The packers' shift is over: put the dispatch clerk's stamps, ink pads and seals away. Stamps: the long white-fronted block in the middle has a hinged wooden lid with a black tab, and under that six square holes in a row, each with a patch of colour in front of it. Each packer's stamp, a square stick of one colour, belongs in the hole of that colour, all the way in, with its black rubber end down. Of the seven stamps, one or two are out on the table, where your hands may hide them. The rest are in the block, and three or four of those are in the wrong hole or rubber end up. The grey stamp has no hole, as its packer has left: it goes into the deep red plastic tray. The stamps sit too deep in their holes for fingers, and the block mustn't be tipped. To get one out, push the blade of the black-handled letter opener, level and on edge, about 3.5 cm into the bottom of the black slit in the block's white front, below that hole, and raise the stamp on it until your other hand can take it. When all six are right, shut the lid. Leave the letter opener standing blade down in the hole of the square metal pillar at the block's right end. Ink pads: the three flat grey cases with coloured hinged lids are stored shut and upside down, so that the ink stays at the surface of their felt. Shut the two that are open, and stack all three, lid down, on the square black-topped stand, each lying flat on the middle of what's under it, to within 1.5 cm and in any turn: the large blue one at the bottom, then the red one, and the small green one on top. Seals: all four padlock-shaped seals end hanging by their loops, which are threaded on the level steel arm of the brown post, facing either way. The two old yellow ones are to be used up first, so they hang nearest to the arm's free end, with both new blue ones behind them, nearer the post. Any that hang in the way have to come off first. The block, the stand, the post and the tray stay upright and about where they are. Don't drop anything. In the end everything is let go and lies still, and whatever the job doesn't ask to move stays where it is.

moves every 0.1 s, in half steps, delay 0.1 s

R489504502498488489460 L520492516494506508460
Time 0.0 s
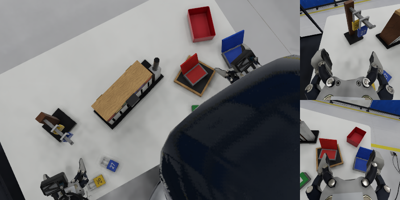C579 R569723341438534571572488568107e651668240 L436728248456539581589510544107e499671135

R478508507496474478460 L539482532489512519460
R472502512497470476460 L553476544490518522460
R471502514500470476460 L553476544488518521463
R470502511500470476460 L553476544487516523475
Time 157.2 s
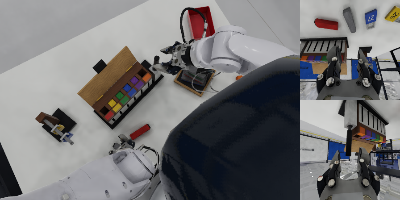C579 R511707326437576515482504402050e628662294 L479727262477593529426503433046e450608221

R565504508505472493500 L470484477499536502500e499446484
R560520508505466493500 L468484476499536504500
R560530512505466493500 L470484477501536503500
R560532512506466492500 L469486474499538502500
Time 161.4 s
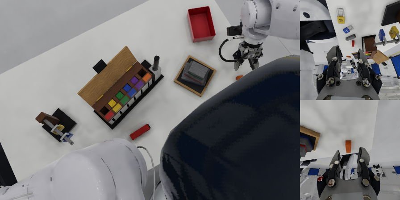C579 R591743334505593463599501516050e622631315 L450708237532592521445500583046e489603247

R500544478500502500500
R502544480
R502544480
R502526487500500500460
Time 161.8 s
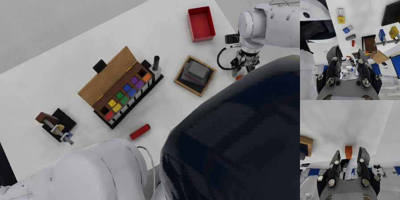C579 R591751330504593463599501515050e621635314 L450708237532592521445500583046e489603247

R500510493500500500460
R499502502500500500463
R500500500499500502479
R500500500500500500479
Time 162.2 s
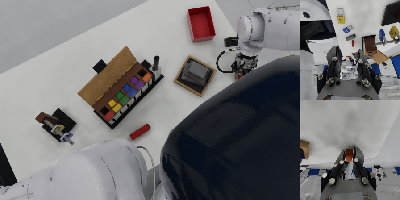C579 R592754329504593463599501515022e620637313 L450708237532592521445500583046e489603247

R500500500500502500479
R495470497503500502490
R492440494505496506490
R472436491514488515490
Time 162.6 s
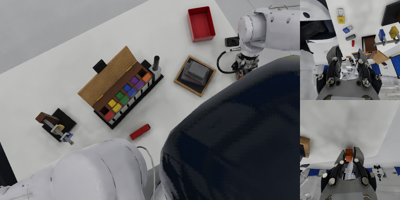C579 R591748328503593465599503516022e625633313 L450708237532592521445500583046e489603247

R458448483522484520490
R452454472522480525490e570474480
R454456471523480526490e565482477
R456462469522482525490
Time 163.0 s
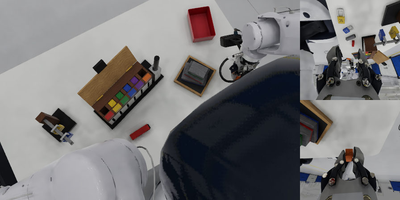C579 R582739325491598482594514531022e637626311 L450708237532592521445500583046e489603247

R458466466521482522490
R454466471523482523490
R456470469523482523490
R454476471523480523490
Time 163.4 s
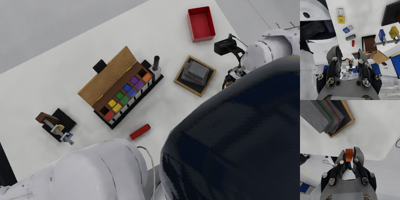C579 R574734320478598495587521544022e644624307 L450708237532592521445500583046e489603247

R455480467523480523490
R458486466523482523490
R459490464521480522490
R459492464521480522490
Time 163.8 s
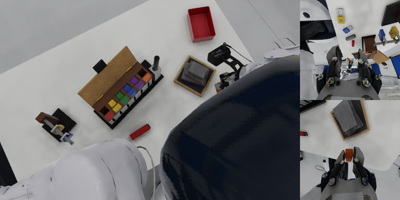C579 R564730315461592509575526561022e648623305 L450708237532592521445500583046e489603247

R459492464521480522490e507518490
R460494463521480522490e503522492
R460496463521482522490
R458500462520480521490
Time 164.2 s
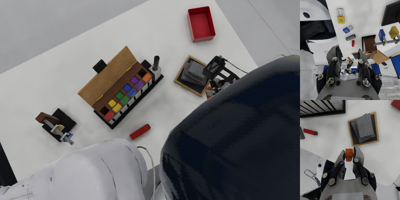C579 R555728310445581518561525575022e649627304 L450708237532592521445500583046e489603247

R456502462521480522490
R456508465521480522490
R461514466522482520490
R459518467522482520490
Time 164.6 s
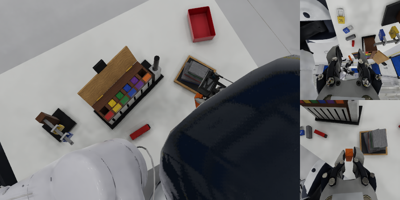C579 R543727303427564523544518588022e644633305 L450708237532592521445500583046e489603247

R461522466522480520490
R463522469521482519490e474548492
R470522472516486516490e478544490
R476518479511490512490
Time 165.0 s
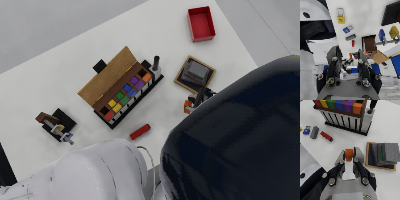C579 R535730298416549522530509595022e638641305 L450708237532592521445500583046e489603247

R487512486507494505490
R488508489507494505490
R487506491507492507490
R487508491507494507490
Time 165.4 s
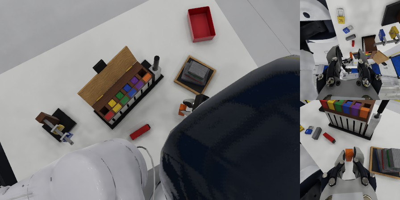C579 R532732296413544520526506597022e636645304 L450708237532592521445500583046e489603247

R488508492508494506490
R490508490507494505490
R490508493507496505490
R488506492505496506490
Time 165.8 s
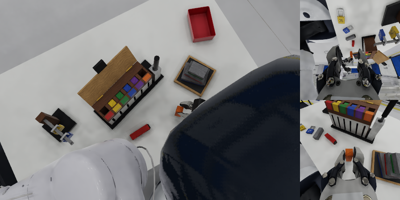C579 R530733294410539519521502598022e633648303 L450708237532592521445500583046e489603247

R495504494
R499504497
hold
hold
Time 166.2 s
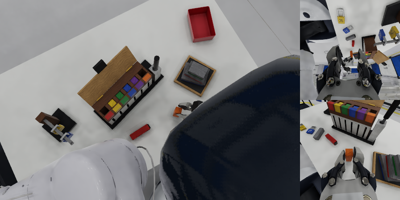C579 R529733294409537518520501598022e632650303 L450708237532592521445500583046e489603247

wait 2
R498512499504500498490
R498522499506500495490
R501522498
R501514498
R502508501500500500525
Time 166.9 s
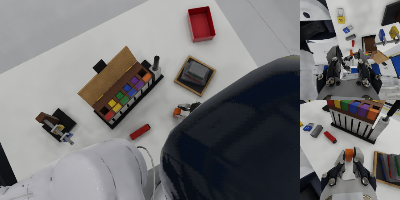C579 R529737293410538519520498598022e630651303 L450708237532592521445500583046e489603247

R500504500500500500525
R500502500500500500520
R500500500500500500506
hold
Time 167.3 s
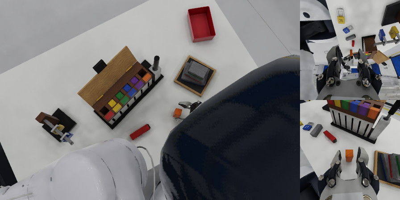C579 R529737293410538519520498598045e630651302 L450708237532592521445500583046e489603247

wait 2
R501470503
R501438503
R486430488499504497500
R473440472497506493500
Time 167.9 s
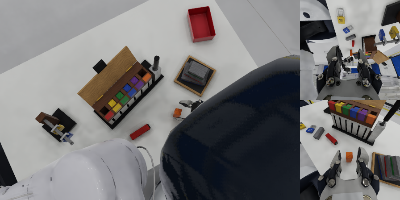C579 R529730293410539520520497598046e632648304 L450708237532592521445500583046e489603247

R462454452493506493500
R459464450494506491500e478518497
R455474445494506491500e470530491
R457484443492508490500
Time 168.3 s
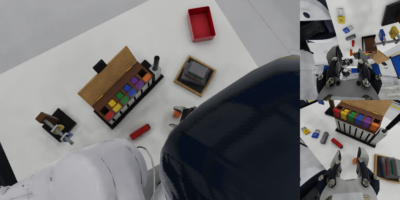C579 R522723286415547524526498597046e629649305 L450708237532592521445500583046e489603247

R457498439492506490500
R453504441494506491500
R455514442492506490500e457560460
R455516445492506490500e484578431
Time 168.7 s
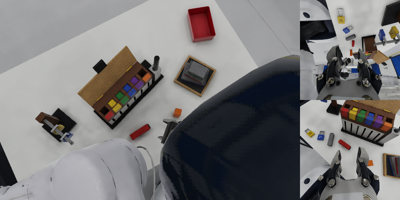C579 R514723275421555526531500595046e618657302 L450708237532592521445500583046e489603247

R463526448492510490500
R467534446491510489500
R468540448494508488500
R467542456494508491500e468548430
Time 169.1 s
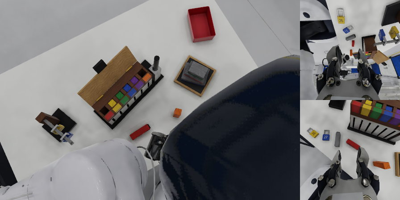C579 R506728265427562528536500593046e614670289 L450708237532592521445500583046e489603247

R482528473495506494500
R487526476496504495500
R483528479499504494500e487524452
R483528476497504493500e491526443
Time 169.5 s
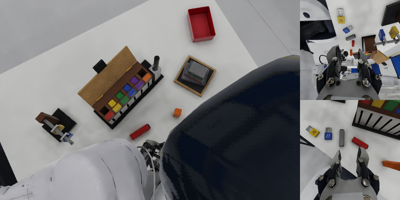C579 R502734259431566529539500592046e609676280 L450708237532592521445500583046e489603247

R491520482495504497500
R493516485497502498500
R492516487
R489514488499502497500e502514455
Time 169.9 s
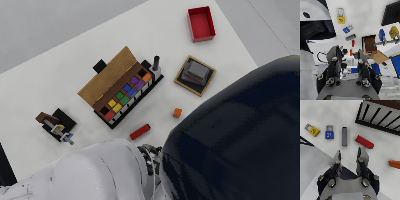C579 R499738256433568530541501591046e608679272 L450708237532592521445500583046e489603247

R492512490e508516450
R497514486495504497500
R498514489495502497500
R493510493e502508462
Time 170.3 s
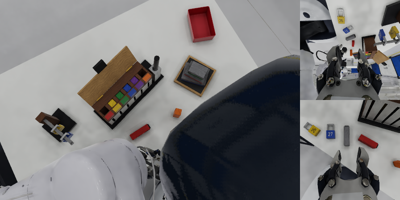C579 R498741254435570530542501591046e608682265 L450708237532592521445500583046e489603247

R495510494499502497500e506510453
R501510491
R500504493
hold
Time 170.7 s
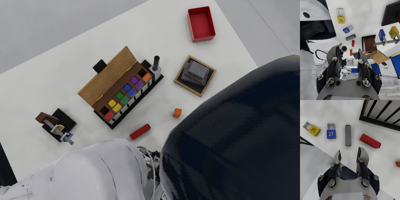C579 R497742253436571530543501590046e607683259 L450708237532592521445500583046e489603247

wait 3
R487512505
R475524512
R467530516500498500500
R466530518e477502470
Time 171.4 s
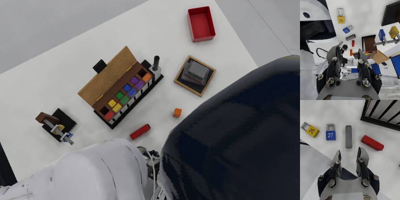C579 R494746254436571529542501591046e605683258 L450708237532592521445500583046e489603247

R468530519e477502467
R472534512
R484520506500500500460
R495504504500500500460
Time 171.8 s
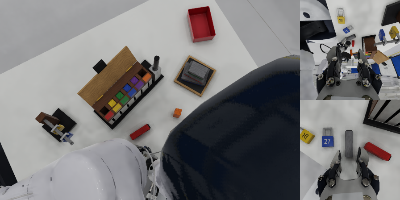C579 R488752257435571529542501591040e600683253 L450708237532592521445500583046e489603247

R499500502500500500467
R499500502500500500479
R499498502500500500479
R499498502500500500479
R499470502 L515514513
R502440501 L532530527
